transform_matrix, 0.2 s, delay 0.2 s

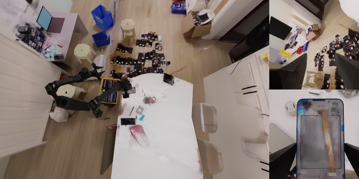R 332 -485 146, 15 -34 -93, -92 -40 -1, 70. L 460 -170 222, 73 -63 -27, -54 -28 -79, 44. Camera 110 -617 1182, 24 6 -97, 28 -96 1
right matrix: 0.372 -0.915 0.155 0.332 -0.850 -0.403 -0.339 -0.485 0.372 -0.005 -0.928 0.146; gripper: 0.070
left matrix: -0.428 -0.540 0.725 0.460 -0.720 -0.281 -0.634 -0.170 0.546 -0.793 -0.268 0.222; gripper: 0.044

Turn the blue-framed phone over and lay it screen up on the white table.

right matrix: 0.373 -0.914 0.157 0.332 -0.850 -0.405 -0.338 -0.485 0.373 -0.007 -0.928 0.146; gripper: 0.060
left matrix: -0.797 -0.235 0.557 0.371 -0.564 -0.044 -0.825 -0.321 0.218 -0.971 -0.097 0.173; gripper: 0.045
